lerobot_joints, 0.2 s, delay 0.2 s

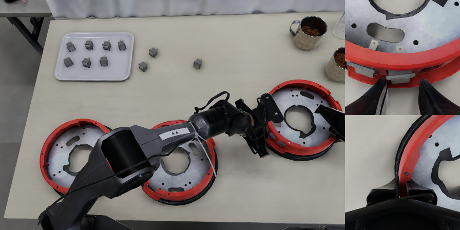R joints -16 103 -53 0 45 23, 281 -377 56, -3 -1 -100, 62 78 -3, 9. L joints -56 131 -94 -16 28 26, 290 -177 58, 19 -50 -84, -93 -37 1, 32. Camera 0 1 853, 38 8 -92, 6 -100 -7
{"right_j1.pos": -15.8, "right_j2.pos": 103.3, "right_j3.pos": -52.9, "right_j4.pos": 0.1, "right_j5.pos": 45.2, "right_j6.pos": 23.2, "right_grip.pos": 9, "left_j1.pos": -55.9, "left_j2.pos": 130.9, "left_j3.pos": -94.4, "left_j4.pos": -16.4, "left_j5.pos": 28.1, "left_j6.pos": 25.6, "left_grip.pos": 32}

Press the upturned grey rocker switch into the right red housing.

{"right_j1.pos": -15.7, "right_j2.pos": 104.1, "right_j3.pos": -52.7, "right_j4.pos": 0.6, "right_j5.pos": 44.4, "right_j6.pos": 24.1, "right_grip.pos": 0, "left_j1.pos": -55.4, "left_j2.pos": 130.3, "left_j3.pos": -93.3, "left_j4.pos": -14.7, "left_j5.pos": 28.7, "left_j6.pos": 24.6, "left_grip.pos": 26}
